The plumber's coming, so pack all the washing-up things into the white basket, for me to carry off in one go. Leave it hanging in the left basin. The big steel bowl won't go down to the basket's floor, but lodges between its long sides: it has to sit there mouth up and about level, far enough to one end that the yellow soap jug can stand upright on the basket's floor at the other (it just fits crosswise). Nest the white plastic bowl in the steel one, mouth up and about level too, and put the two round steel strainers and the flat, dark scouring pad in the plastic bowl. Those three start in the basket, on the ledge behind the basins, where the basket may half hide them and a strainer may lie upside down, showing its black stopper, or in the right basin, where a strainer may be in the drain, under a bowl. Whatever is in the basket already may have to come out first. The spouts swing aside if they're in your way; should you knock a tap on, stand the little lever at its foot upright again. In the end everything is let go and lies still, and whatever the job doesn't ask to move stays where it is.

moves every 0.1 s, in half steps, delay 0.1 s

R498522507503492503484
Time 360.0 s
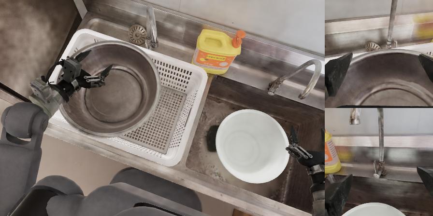C573 R617667287510528595600496491089e575676137 L458670344553528580583501444088e397677202

R497544516508484504484
R500570523504482505468e539480495
R497576527500480506477e554480504
R491578530496478508485
R498550520498486505495
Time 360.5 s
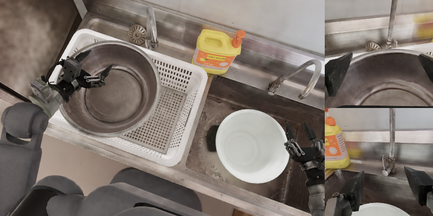C573 R615678292494524597600500506056e581674137 L458670344553528580583501444088e397677202

R498544524498486505488
R492552532496482506489
R492566539492480507492
R496542525495488504500
R497540527492488503494
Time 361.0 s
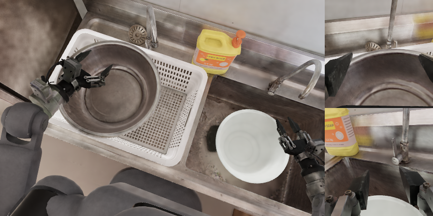C573 R614692299478527594598505521044e594674146 L458670344553528580583501444088e397677202

R489552536489482506494
R490562544487478506500
R497540527491488503500
R497538528490488501500
R489548536487482505500
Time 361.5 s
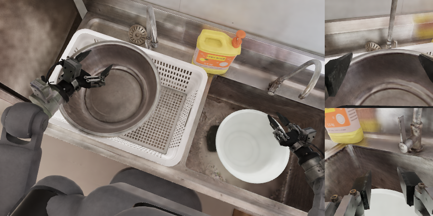C573 R611703306465534588594511533038e604674156 L458670344553528580583501444088e397677202

R492558543485480505500
R494558544482480502500
R494560544480480503500
R499546540484484501500
R505550539479482501500
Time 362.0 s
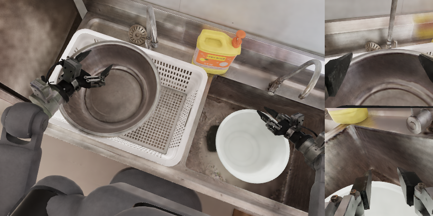C573 R607718315449545573586521547038e615673177 L458670344553528580583501444088e397677202

R505556539474478498500
R519548536471480495500
R522538528470480493500
R534522514471482489500
R541510503469484485500
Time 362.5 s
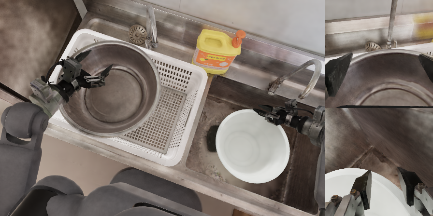C573 R610730320440562550577531555038e622669198 L458670344553528580583501444088e397677202

R551494489471488483500
R556484479472490480500e538430542
R562478466473492478500e539424522
R568474458474494475500
R547480471483496481500
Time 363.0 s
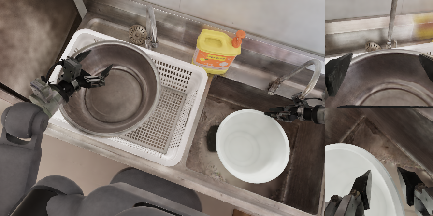C573 R622729313447581525577533555038e629656211 L458670344553528580583501444088e397677202

R543480470483496482500
R545484463480494479500e521442512
R541482473486496484500e520442510
R537492472486496484500
R532502470485496486500
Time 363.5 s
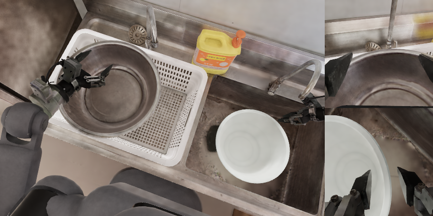C573 R633726305460591510580529553038e633644213 L458670344553528580583501444088e397677202

R526502476487496487500
R520502485490498491500e508468510
R507508491494498496500e507470508
R509514490496498495500
R507516491496500495500
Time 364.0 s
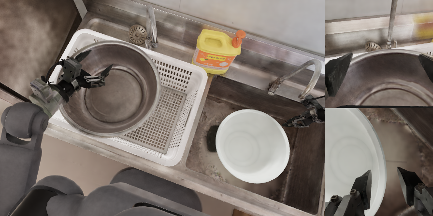C573 R637727301467594501580527553038e635639216 L458670344553528580583501444088e397677202

R504514492
R500514494e504482505
R498516494497498499500e503478509
R507512491496498495500
R506504498
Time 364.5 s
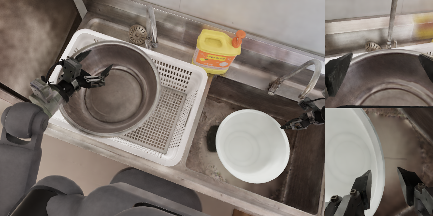C573 R637731299469595499581527552038e635636216 L458670344553528580583501444088e397677202

hold
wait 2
R491514499 L522486503502502495500
R485530499 L543472508507504491500
R481542494 L562462508509506489488e485498529
R482540496500500500500 L567460509509506489488e474492534
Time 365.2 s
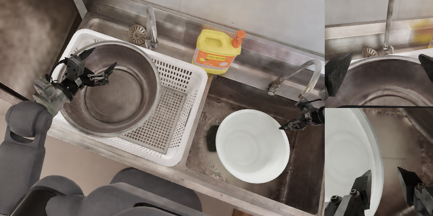C573 R637735299470595499581526552038e635637216 L463667345555523580583500444087e397678204

R484538497e501500502 L568462508509506489490
R489526498e501490504 L546474503506504492500
R496520495 L546472503506506494493e478490533
R497518499 L556464508507506491493e472488548
R494522500 L568462508507508491494
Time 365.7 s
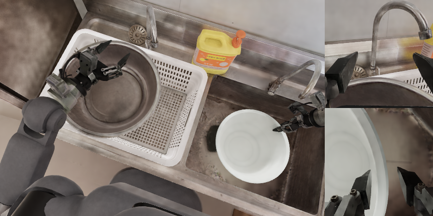C573 R634741299470595500581526552038e635638217 L476659348559514579580497441073e394678213

R495518498 L546474505504506494500
R495514498500500500462 L544472506504506494494e484494546
R497514499502500499462e501490504 L555466511506506494494e480492560
R495514498500500500473e502488506 L567464511506508494495
R504508494499498496493 L542478506503506497500
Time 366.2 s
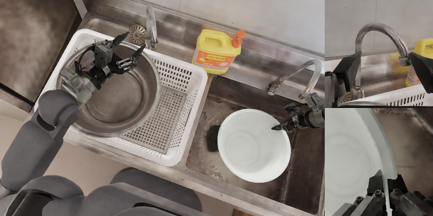C573 R631745299469595501581526552008e634638218 L490651350564506577577495436065e390677226

R511512494498498494494 L541476507503506497495
R511510494499500496494 L551470514505508496495e492490568
R511510494499500496494 L566462513507510495500e493488585
R511510494 L541478509504506499500
R511512494e502488506 L543476508502506499500
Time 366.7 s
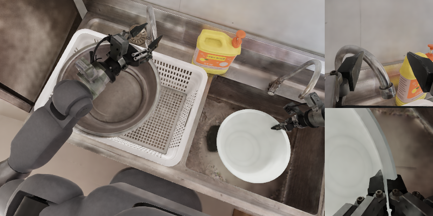C573 R631744299469595500581526553007e634637218 L502643352569501573573495431060e390677241

R511512494e503486508 L552470516502508499500
R513510494 L565460516504510499500e511486587
R511510494 L540476512504506499500e495476559
R510502492 L542478511503508501500
R509492490 L554476515501510504500
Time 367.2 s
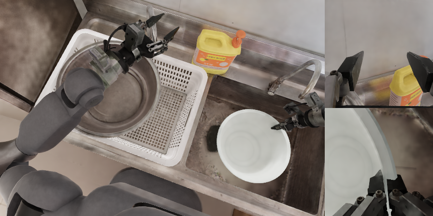C573 R631744300469595500581526553007e635635219 L514637355573499568568496427060e393676257

R511486488 L562460519503510503500e526480586
R509488490 L540474512503506501500e503470558
R506474492498502501495e506472498 L541478513502508506500
R502460489496502501495e506464500 L554476515501512508500
R509450489494500500500 L564462520502514506500
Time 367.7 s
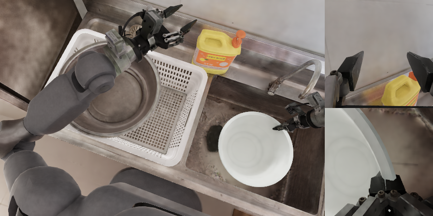C573 R631740298469595499581527552005e636632218 L527630358579501562562500421060e398671273

R502464495 L541476513501510504500e507456557
R501456496495502504500 L539482514500510506500e499442558
R497438486490504508497 L546486518501512515500
R499424490490506508497 L560478520499516515500
R503446497493504505497e501456510 L541480515499512509500e518450551
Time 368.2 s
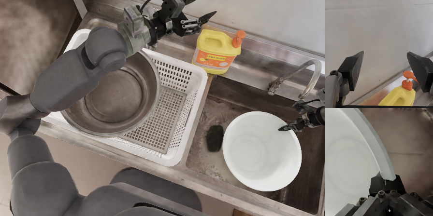C573 R630726294464593492581535548005e637624219 L541625361586509550550505414060e404661290

R502448495492506507497e498454518 L529488515499510511500e502438544
R502436487486506507497 L528502514500512517500
R497422491485508512497 L534496514500514517500
R499446498490504508497 L525496512499510511500e509446533
R494452496493508505497 L517500511498508513500e499436528
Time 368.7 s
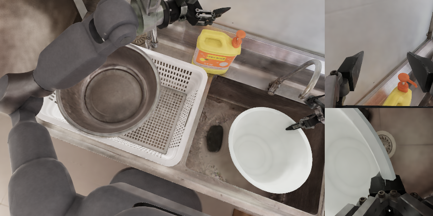C573 R628712292456589485579546540005e636613222 L549623362589518541540509409060e409650300

R482442485492512507497 L514512510498510520500
R481430481493514509497 L518508509498512520500
R492454484495508504497 L511506509498508513500e505446520
R483458482497510503497 L507508508498508513500e499440515
R462450483500516506497e478410491 L505518507498510518500
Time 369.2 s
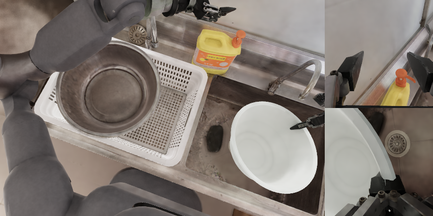C573 R623700290448584486579553530005e633597224 L553625363590531532530512405060e410637306

R461438480500516506497 L505518509496510520500
R478458480499510504497 L505510507498506513500e502436512
R473462482503512503497 L503510508499506515500
R456456483506518504497e474424467 L502520506498510520500
R448444478506520506497e469418458 L503516508496510520500
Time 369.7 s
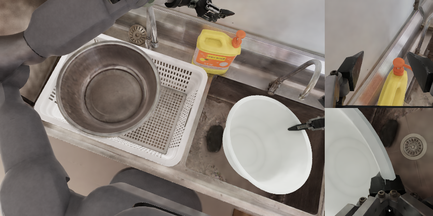C573 R613687287441581498579558518004e628579218 L554630363586546522518513402060e412621310

R468460481503512503497 L501510508498506513500e510434505
R464466483504512505497 L499510509499506515500
R447460489508518506497e477450451 L499518504496508520500
R435452484509520507497e471442440 L502514506497508522500
R458466483506512504497 L499508509499504515500e522436501
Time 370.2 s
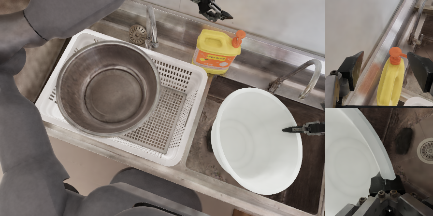C573 R603678284439578511579560510004e623566209 L554633363580558514509512401060e417608312

R454470490506510504497 L499508509499504515500
R441470499508514504497e468458469 L496516506498506520500
R425464498510514505497e458448470 L499514504499508522500
R451478492505508502497 L498508507499504515500e530444496
R448482497505508502497 L496508508499502515500e533440493
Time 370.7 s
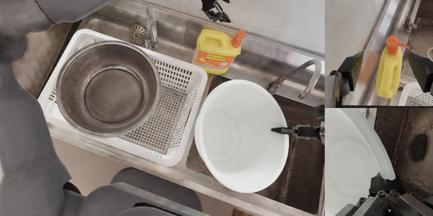C573 R590671283438575523578562505004e616556200 L555636362571570508501511401060e426595313

R439482508508510504497e470470487 L492514507499504522500
R422476506508508504497e464466489 L496512506500506523500
R449488501503506501497 L496506508499504515500
R444490504505504502497 L494506508499502515500e542450488
R438490515507506502497 L492512507499504522500e555440483
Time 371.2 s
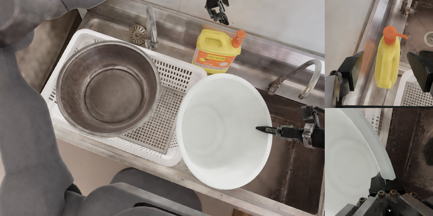C573 R576667286440573532577564501004e610550196 L554640362558581503494507400060e437583312

R420488513507504502497 L491510505500506525500
R444492509 L493506511501502515500
R444494509505500502497 L495508510501500515500
R437496520505504502497 L492516503499504522500e563462480
R421498517505502502497 L497516499500506523500e579458477
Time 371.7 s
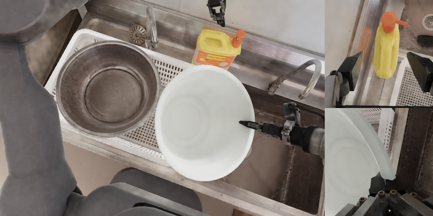C573 R563666289440570538576564501004e607548196 L552643362545590499489505401060e448575309

R444500509e511510501 L491508511501502516500
R444502511503500501497e522516503 L491514511501500515500
R432498524505502502497 L494524508500502517500
R419500522505500502497 L500534500498504520500
R443502511e517516519 L499524504500502513500e547498490
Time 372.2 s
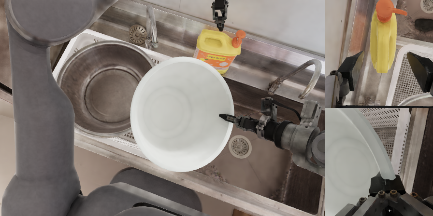C573 R548666294441569543576565501004e608548200 L552647362529596497484502401060e462571306

R445506513503498501497e524522521 L501522504500502506500e533498493
R434500523505500502497 L498526507500500506500
R421504523505498502497 L503534503500500506500
R443506513e519522536 L504528499
R446508515502498499497e527532535 L500512500
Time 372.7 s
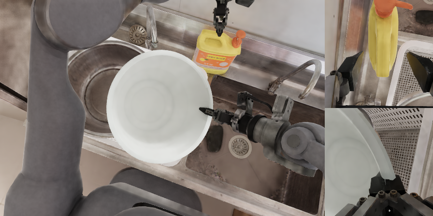C573 R534667299442568545576564503004e610551209 L552654362523597496483500402060e470572306

R434502523
R419502524504498501497
R442500516e553574537 Le511494494
R439496519e555590542 Le513494494
R433500527501500502497
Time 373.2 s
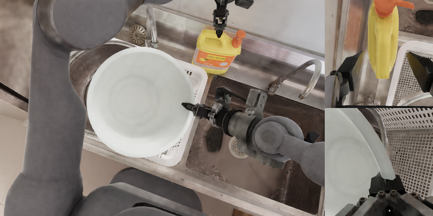C573 R521669304443568546578562503004e618564220 L552655362523597496483500401060e471572305

R422498531503500501497
R441496520e516572558
R441500520497500499497e508580565
R437504532496502495497
R419498536497500497497
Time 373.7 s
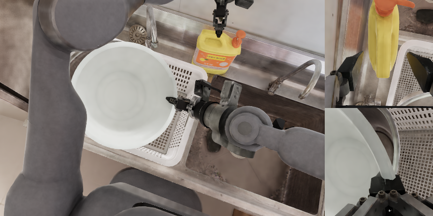C573 R506672311447571546581559501004e622586238 L552655362522597496483500401060e471571305

R440498523e482570565
R444500528491502493497
R445510538481504483497
R439498532487500492497e448612583 Le511496494
R455502528482502491497 Le511496494
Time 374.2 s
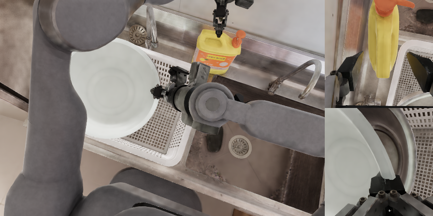C573 R496674317456581540587549496004e614604257 L552655362523597496483500402060e471571305

R476518527474504481497
R472530529476504487497e423594558
R474538522484504495497
R488540515489502493497
R493534511491502493497
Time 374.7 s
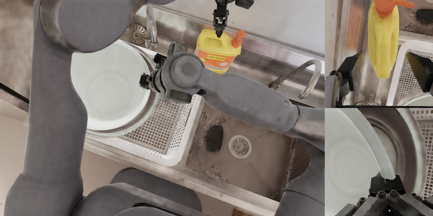C573 R491682322468591527592536486004e600624270 L552655362522597497483500402060e472570304

R496528506494502496497e480530509
R498522505e490534501
R496518501
R497514503
R497514503
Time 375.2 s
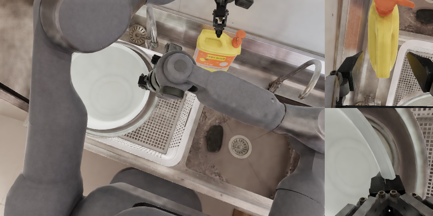C573 R491688323471593524593533485004e596628271 L552655362522597496483500401060e472570304

R499514503
R499514503
R499510503
R499504503
hold
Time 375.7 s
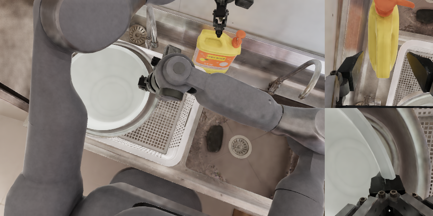C573 R490691323471593524593533485004e596630271 L552655362522597496483500401060e472570304

hold
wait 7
R502508506494502500497
R503516514489504499497
R505522515489506499497
R504524511490504501497
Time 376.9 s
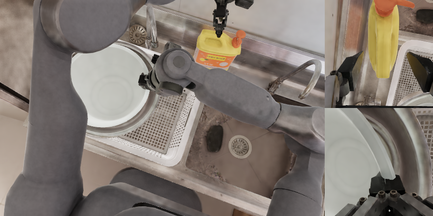C573 R491693326471594520593533481004e595631272 L552655362522597496483500401060e472570304

R504524505492502501497e493528498
R503520503e494530496
R499512498498502501537
R501508496498500501537
R501504497500500500531
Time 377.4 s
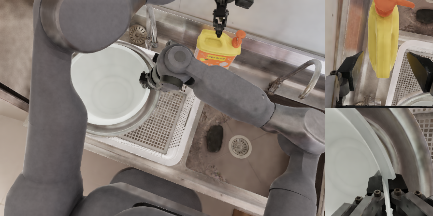C573 R491696327470594517592533479019e593635272 L552655362522597496483500401060e472570304

R504502499499500498512
R504502499
R504502499
hold
hold
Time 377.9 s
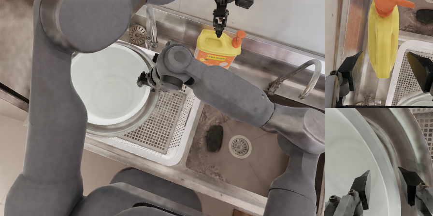C573 R491697327471594517592532479040e593635272 L552655362522597496483500401060e472571304

L504514501
L506530500
R515480495 L508546497
R528458490 L510554492
R542442494504502501500 L508544493
R549440494509502501500 L506532492
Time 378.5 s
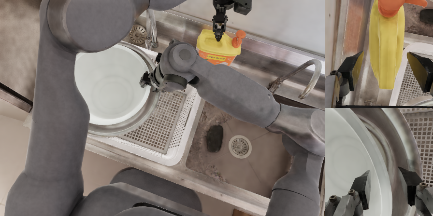C573 R496691325472594517592532479040e597633270 L554664362522597497483501401060e473573306

R549442489509502501500 L505522496
R531462491506502500500 L503516497
R536476494509504501495 L502514495498500501460
R558482490513504500495 L503512497498500501460
R575478491515506499500 L503514497498500501460
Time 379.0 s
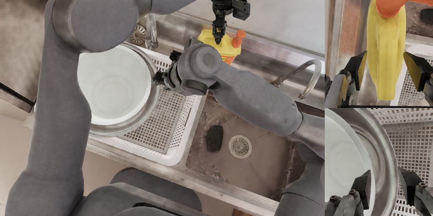C573 R507681323472593525592533479037e606632263 L555667362522597497483500401031e473575307

R550486491510504499500e546478463 L501510497500500500469
R547492490510504499500e546476461 L502506499500500500478
R564496489511504496500 L501506497500500500479
R580496487513506495500 L499506498498500501479
R552498491508504497500 L501506497
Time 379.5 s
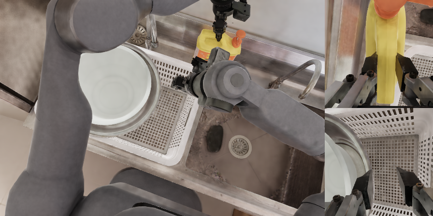C573 R521679321475590535592533479036e618629253 L555668362522597497483501401021e474576307

R549512487503504497494 L501506497
R556522485501504496494e535488454 L501506497
R570530482500504494500e540488444 L501506497
R550520487 L501506497
R544526487497502497500 L501498497
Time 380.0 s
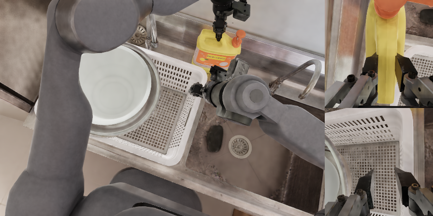C573 R534683318480590538592531477031e626628242 L555668362522597496483500401020e474576307

R549538483494502496500 L501492497
R563550480493504492500 L499484498
R542534486494502496500e516490473 L500484500
R537538485492502496500e512488479 L501470502504504499490
R548544486491502493500 L501454502505506496490
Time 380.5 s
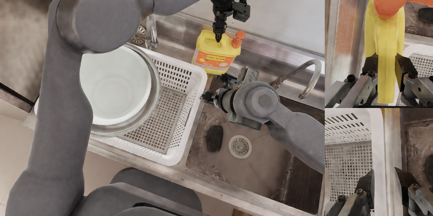C573 R545691315483593534593526474030e630628234 L554668361521598495482499402020e474575307

R557554482490502491500 L503440501505504496490
R538538487492502496500 L502450506
R535542486490502497500 L499448504506508494490e475484496
R541550484489502493500 L496440501507514491490e463478496
R550562480487502492500e505496490 L497426497509516489490
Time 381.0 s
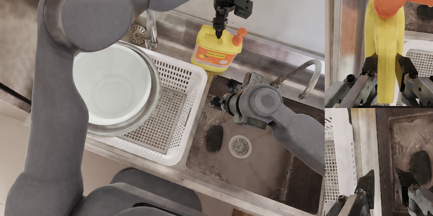C573 R555701311489596527594519472030e632628231 L553660361522598497476502403020e471572305

R535542486490502495500e504488494 L503442497506512492490
R540540486492502494500 L498450494506514492490
R542548486490502495500 L491452493507518491490
R550560480487502492500 L489440491509520490490
R535544486490502495500 L496452495508514493490
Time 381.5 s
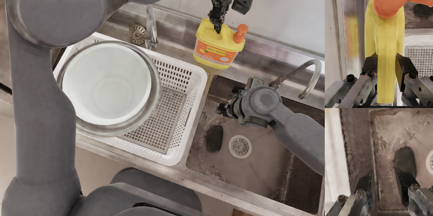C573 R565713307494598518595511470030e633628229 L551651358527596498462508408020e464567304

R533542484492502496500 L495458485504516494490e468492498
R540550482490502495500e501494497 L488460479502520495490e462496500
R550562474487502494500e502494499 L489456474501522491490
R536540483492502494500 L496464482502516493490
R535538484492502496500 L493466479501516496490
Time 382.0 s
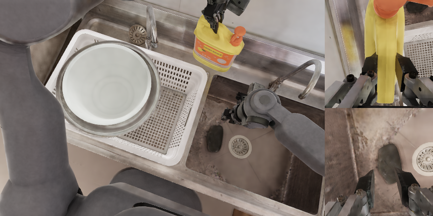C573 R574725303498600509595505468030e633628228 L547645354529596495448511415020e456564303

R542548479492500496500 L486468473501520497490
R552560472490502495500 L484464465499522498490
R535542477492502496500e500498500 L493468479501516497490
R535540479492502496500e501496497 L493472479501516497490
R543544479494500496500 L486474473504520499490
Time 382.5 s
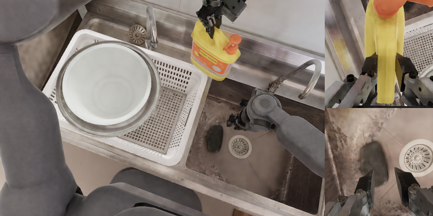C573 R583736298501600503595500467030e633630227 L543642347527596489435510425020e452563301

R550554472492500496500 L481474464502522499490
R535540473493502498500 L492476475501516497490
R536538471 L492478477504516499490
R539542467 L487478475506520500490
R550552455498500501500e512494466 L484476467504524501490
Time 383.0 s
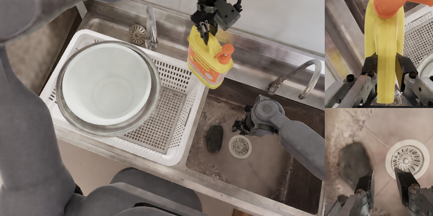C573 R593747293503600500595497468030e634631224 L538640339522597486421509439020e448561300

R535536467e509486482 L492480477504516499490
R536538471 L492482477506516498490
R538546474501500502500 L488482470508522499490
R539552465 L486480467506524500490e486472473
R531554468 L482482460509528501490e486466467
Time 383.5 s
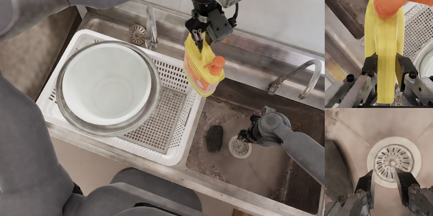C573 R601756287501600500595499468030e636631219 L535639333518597485412509453020e444558297

R518556479e496504508 L477484457514532504490
R510538486e498494513 L473488452514536504490
R506514492 L475488452512536504490
R503498503 L477486453510536503490
L476486455510536503490e483472464
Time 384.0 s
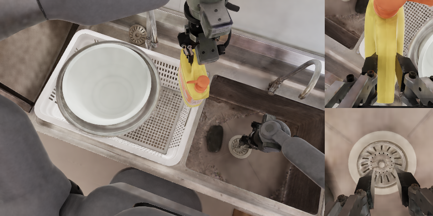C573 R604764283501600499595498468030e635632220 L528639322509599490402507482020e440552291

Re500480513 L474488460506536504490e488472464
Re500476517 L469490466504536505490
L470494474496536506490
L473490482492534507490
L480498492487530506490e508508512
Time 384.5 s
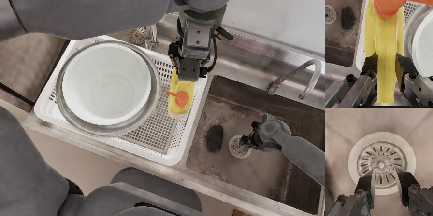C573 R604764283502600500595498468030e635629222 L520639312500599488401501516020e437550287

Re499478515 L485502501486524503490e518498502
Re498476520 L491500505492512501490
L494502508498504501490
L501502508
L502506506500502500490
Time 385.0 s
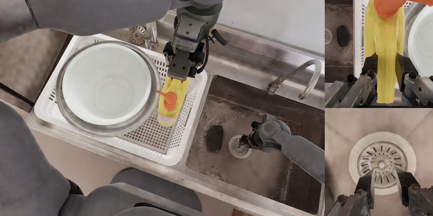C573 R604764283502600499595498468030e635627224 L516641311494598480405500531020e440550288

Re497478516 L501508504498504501490
Re496476518 L501510502
L499508504500502500490
L499502504
Le494508508
